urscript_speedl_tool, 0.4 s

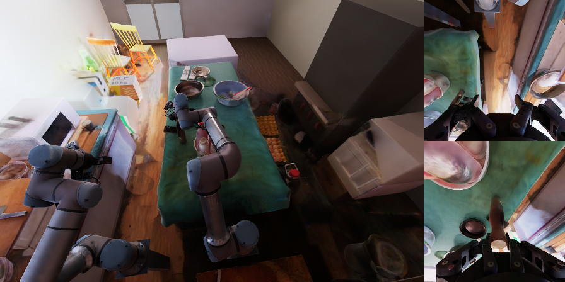R -245 844 883, -25 86 44, -87 0 -49, 39. L -546 711 427, -6 89 45, -99 1 -17, 88. Camera 1110, 0 78 62, 100 0 0

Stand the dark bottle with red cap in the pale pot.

speedl(in_tool([-0.019, 0.000, -0.050, 0.00, 0.00, 0.00]), a=5) # right
rq_move(255) # right
speedl(in_tool([0.000, 0.000, 0.000, 0.00, 0.00, 0.00]), a=5) # left
rq_move(0) # left
